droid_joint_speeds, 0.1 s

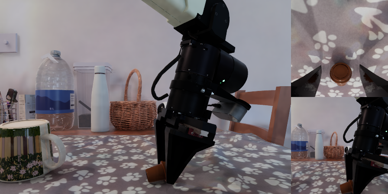R joints -58 145 126 -86 -7 23, 245 -343 23, -4 29 -96, -99 -14 0, 53. Camera -51 -313 131, 100 0 0, 0 -100 -1

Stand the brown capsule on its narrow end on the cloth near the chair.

[0.00, 0.00, 0.00, 0.00, 0.00, 0.00, 0.77]
